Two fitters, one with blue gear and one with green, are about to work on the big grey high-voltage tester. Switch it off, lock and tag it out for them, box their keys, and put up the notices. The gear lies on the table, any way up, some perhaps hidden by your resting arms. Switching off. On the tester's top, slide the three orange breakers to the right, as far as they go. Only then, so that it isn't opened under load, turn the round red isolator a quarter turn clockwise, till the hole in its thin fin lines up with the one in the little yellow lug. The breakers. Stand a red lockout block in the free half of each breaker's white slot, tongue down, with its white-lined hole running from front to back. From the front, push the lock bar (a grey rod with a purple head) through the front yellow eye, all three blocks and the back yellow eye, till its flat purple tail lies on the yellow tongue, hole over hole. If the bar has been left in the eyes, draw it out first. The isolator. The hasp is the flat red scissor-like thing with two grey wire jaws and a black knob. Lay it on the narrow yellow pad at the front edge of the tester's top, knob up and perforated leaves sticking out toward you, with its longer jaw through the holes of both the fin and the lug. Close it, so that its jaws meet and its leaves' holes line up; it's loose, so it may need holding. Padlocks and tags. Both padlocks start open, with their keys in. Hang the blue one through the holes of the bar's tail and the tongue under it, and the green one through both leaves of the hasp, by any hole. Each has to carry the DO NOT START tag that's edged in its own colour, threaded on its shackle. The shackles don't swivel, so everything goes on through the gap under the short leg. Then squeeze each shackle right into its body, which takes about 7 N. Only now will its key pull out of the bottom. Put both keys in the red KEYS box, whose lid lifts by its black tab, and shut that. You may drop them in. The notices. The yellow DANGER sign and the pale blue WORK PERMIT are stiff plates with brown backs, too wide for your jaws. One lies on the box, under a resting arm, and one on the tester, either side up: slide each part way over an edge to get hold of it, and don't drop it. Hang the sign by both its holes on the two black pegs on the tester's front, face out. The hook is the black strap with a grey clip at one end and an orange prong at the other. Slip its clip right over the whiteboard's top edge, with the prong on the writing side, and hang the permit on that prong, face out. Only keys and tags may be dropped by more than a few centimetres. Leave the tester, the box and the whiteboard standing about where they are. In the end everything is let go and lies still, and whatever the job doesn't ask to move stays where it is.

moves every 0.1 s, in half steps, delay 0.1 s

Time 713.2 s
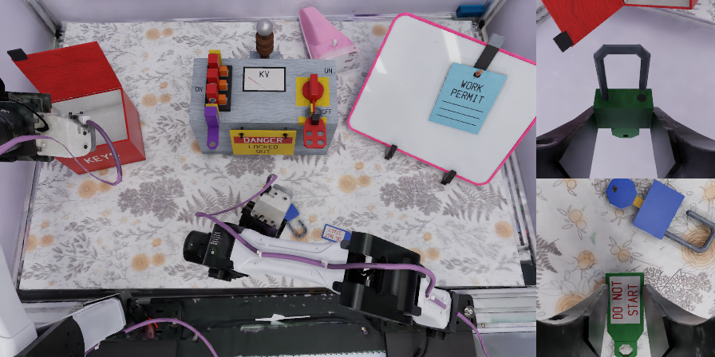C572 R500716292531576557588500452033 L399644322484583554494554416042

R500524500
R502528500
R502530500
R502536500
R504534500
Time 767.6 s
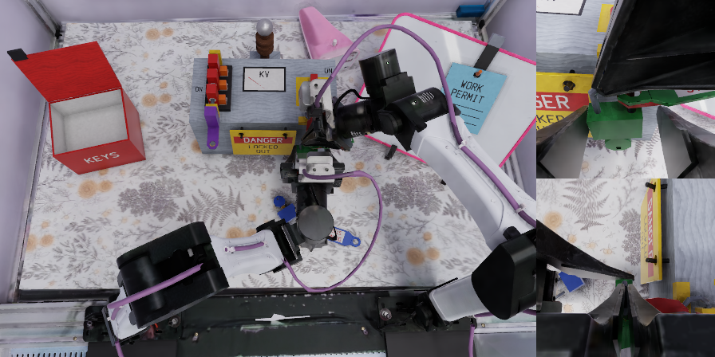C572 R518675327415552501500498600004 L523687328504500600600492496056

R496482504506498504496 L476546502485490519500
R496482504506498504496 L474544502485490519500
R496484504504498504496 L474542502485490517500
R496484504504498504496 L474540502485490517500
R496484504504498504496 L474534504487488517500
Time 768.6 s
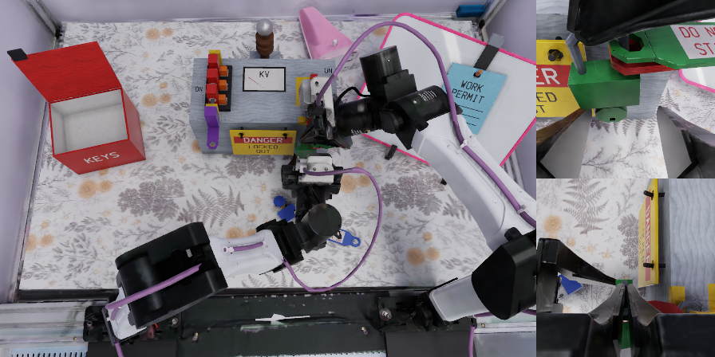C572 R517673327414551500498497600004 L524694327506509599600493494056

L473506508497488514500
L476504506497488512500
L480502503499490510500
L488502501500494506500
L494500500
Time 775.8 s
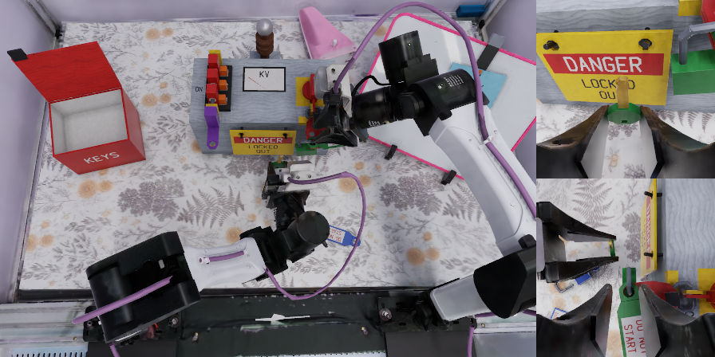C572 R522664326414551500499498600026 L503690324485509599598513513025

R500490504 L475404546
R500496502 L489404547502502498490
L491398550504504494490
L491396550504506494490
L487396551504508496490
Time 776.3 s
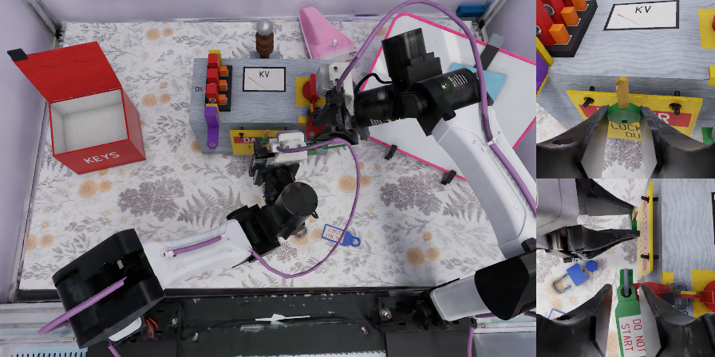C572 R522663326414550501499497600026 L499678332484509598598515515025

L482392555502510498490
L478392555502510498490
L474392554502512500490
L483416539502510500490
L475424539499512508490
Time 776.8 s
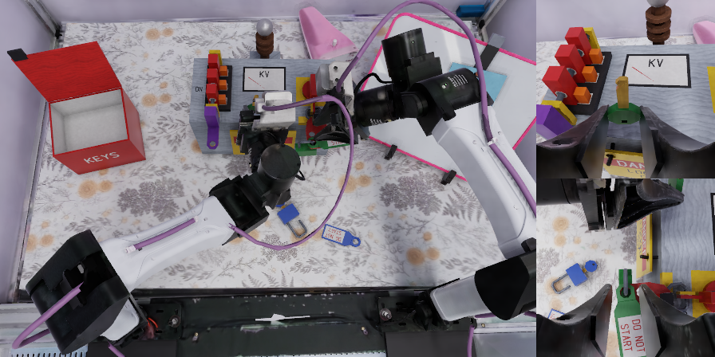C572 R522663327413550501499496600026 L493664343486509599598515513025

L467430542497512512490
R500504500 L455424551495512516490
R500504498 L461426542499508510490
R500504498 L458434537495512512490
R502504498 L454448537491514517490
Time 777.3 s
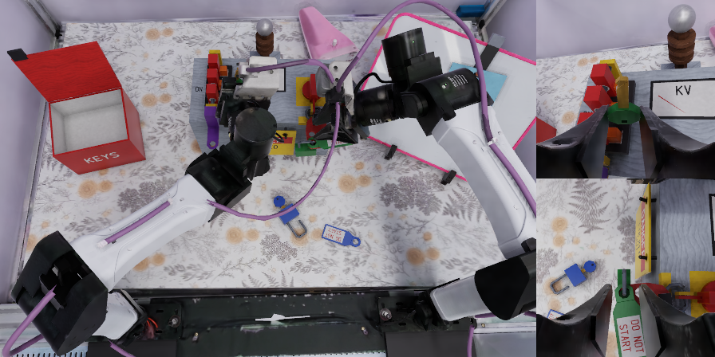C572 R522662327413550501499496600026 L485658351488512598596525509025

R500504498 L445454541487514521490
R500504498 L429458546485514521490
R500504498 L429464544483516521490
L442468534483518519490
L440474530481518519490
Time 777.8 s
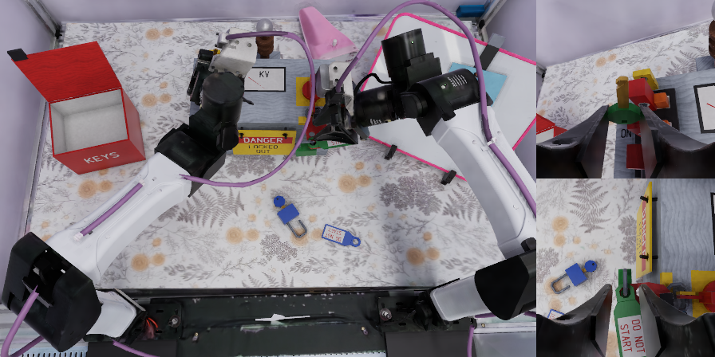C572 R522663327413550501499496600026 L471659360490525596592540499025

L440482528477520517490
L446488525479518515490
L441500520477516513490
L445514517473516512490
L451520513473516510490
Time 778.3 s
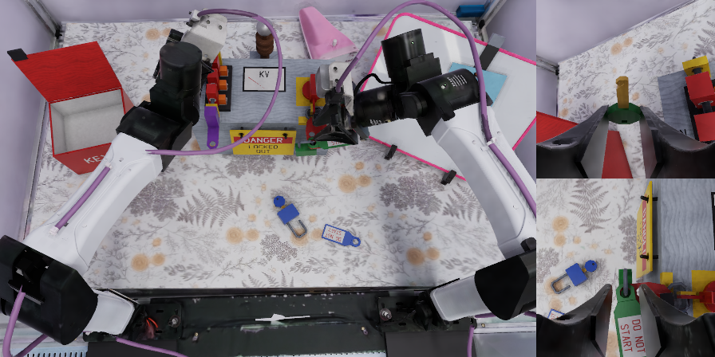C572 R522663327414550501499496600026 L458662364493539592587548486025

L443528510471514508490
L441534506470514506490
L444534502470514506490
L440532500470514502490
L438532494468514500490
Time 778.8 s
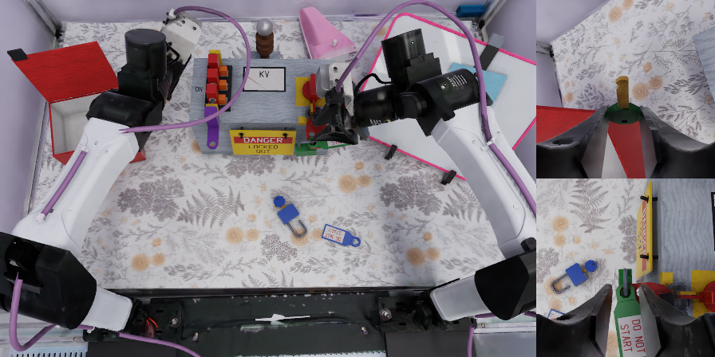C572 R522663327413550501499496600026 L444671364494557582583548472025

L439530490468514498490
L435526484468514494490
L435524478471514490490
L436522474471514488490
L436518470471514482490
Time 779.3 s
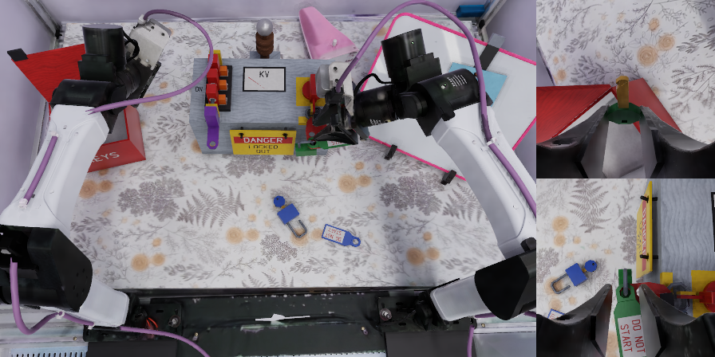C572 R522663327413550501499496600026 L430679361498572569583540460025

L438518468471514478490
L444516464473514476490
L451516459474512474490
L463514458478512473490
L472510462482512473490
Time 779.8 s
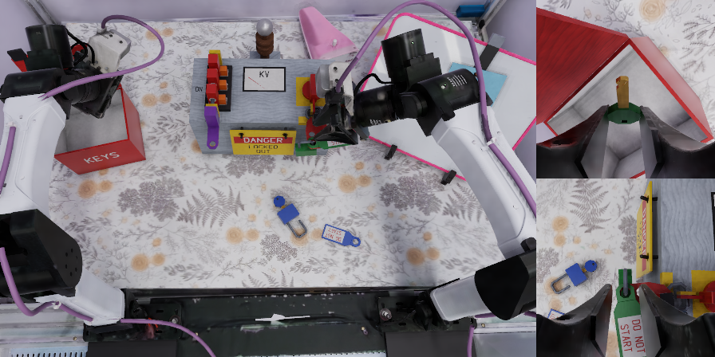C572 R522663327413550501499496600026 L413685353509584553585521453025

L482506469486510475490
L490502475489508479490
L495496482491508481490
L499494486493506484490
L499492490495504484490
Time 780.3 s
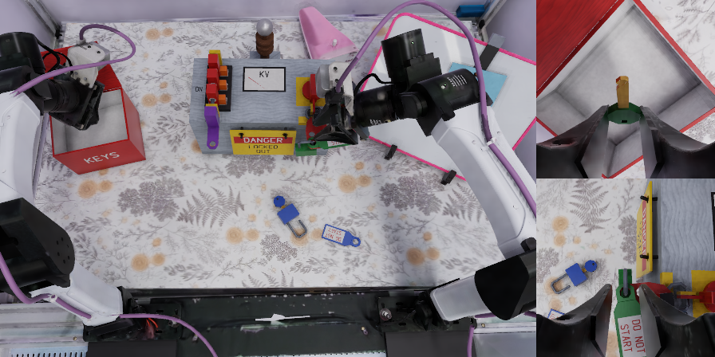C572 R522663327413550501499496600026 L408689347518587545586508450025

L497492492497504486490
L500490494499504488490
L500488496499504488490
L498488496499502488490
L500488498501502488490
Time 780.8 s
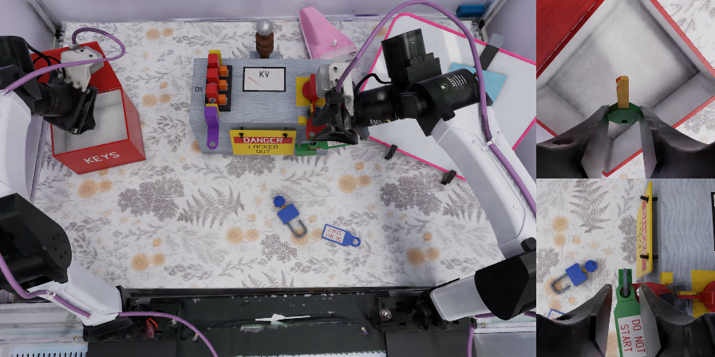C572 R522663327413550501499496600026 L406690345522588542586503449025

L502488500501502490490
L506486502503502490490
L508486505503504492490
L508484505503502492490
L506486504503502492490
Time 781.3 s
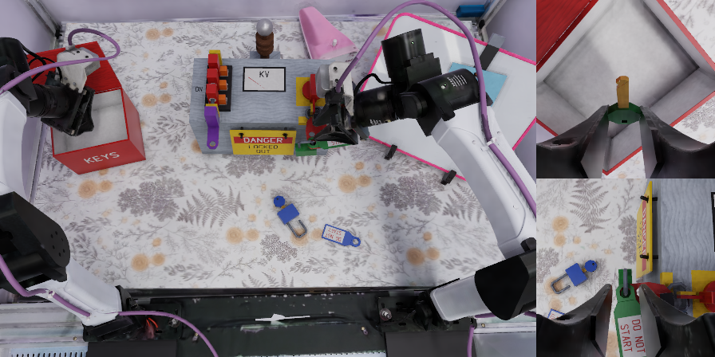C572 R522663327413550501499496600026 L406690344524588541586500449025

L506486504502502494490
L504490502
L504496500
hold
hold
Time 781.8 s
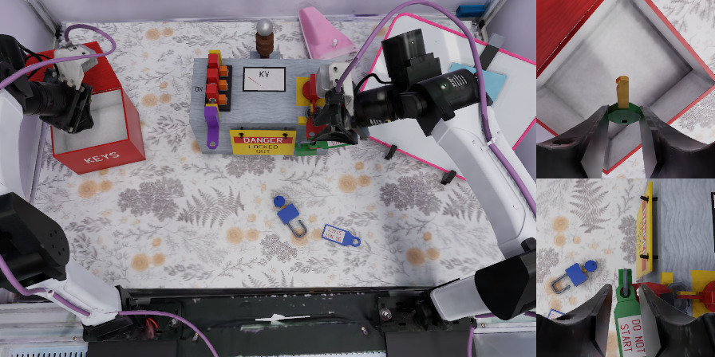C572 R522663327413550501499496600026 L407688345527587542586498448025

hold
hold
hold
R517498513500506500500 L498498502500500500524
R533494524502510500500 L498498502500500500524
R556496540502518500500 L498498500500500500520
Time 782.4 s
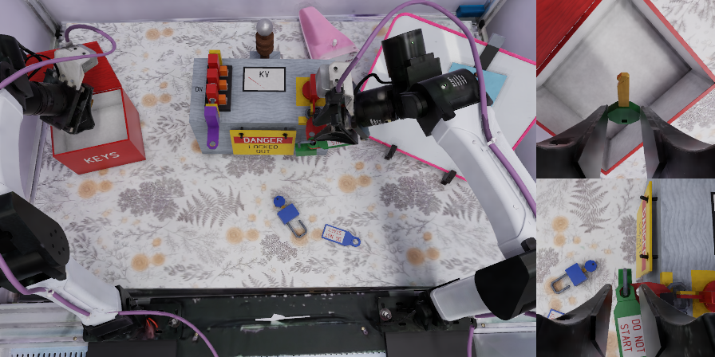C572 R523663328414550502500496600026 L407688345527587542586498448046

R571498549500524500500
R560498540500520500500
R548498531500516500500 L514494497498504502532
R539500523500512500500 L528490496498510504532
R525500516500508500500 L557480492499520508524
